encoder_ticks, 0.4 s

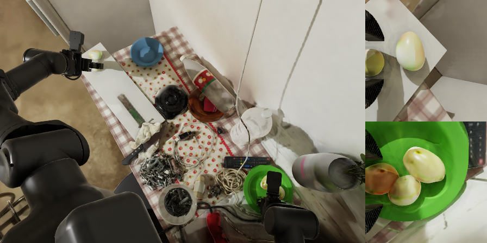R joints -53 -39 76 -90 -65 69 -29, 464 -240 55, 35 -16 -92, 66 -66 37, 67. L joints 45 55 25 -71 85 28 9, 165 739 42, 33 34 -88, 72 -70 0, 58. Camera 194 23 1063, 15 22 -96, 82 -57 0
1450,1602,2908,1020,1306,2828,1716,67,2554,2678,2336,1236,3018,2361,2152,58

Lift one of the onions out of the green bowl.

1443,1631,2945,1086,1356,2789,1775,49,2711,2674,2519,1113,3072,2425,2200,59
